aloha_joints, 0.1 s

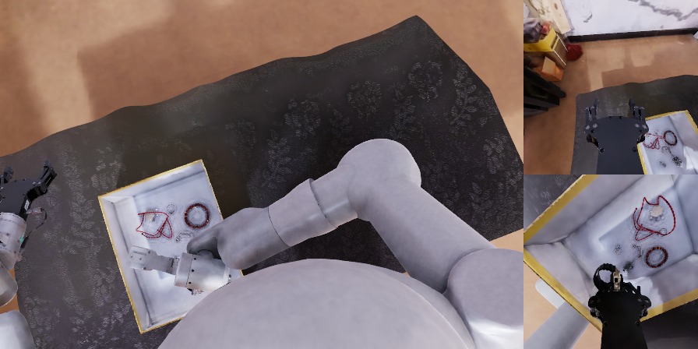R joints 44 -5 -112 -76 101 42 -50, 182 135 81, 9 15 -98, 86 -51 0, 11. L joints 17 33 -12 -104 -26 39 -16, 456 365 265, 78 -15 -60, -17 -99 2, 69. Camera 142 -6 1194, 17 -6 -98, -32 -95 0
[0.291, 0.579, -0.211, -1.818, -0.458, 0.674, -0.282, 1.00, 0.775, -0.095, -1.947, -1.329, 1.758, 0.727, -0.880, 0.16]

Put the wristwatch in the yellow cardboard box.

[0.291, 0.579, -0.211, -1.818, -0.458, 0.674, -0.282, 1.00, 0.721, -0.095, -1.910, -1.288, 1.679, 0.759, -0.853, 0.00]
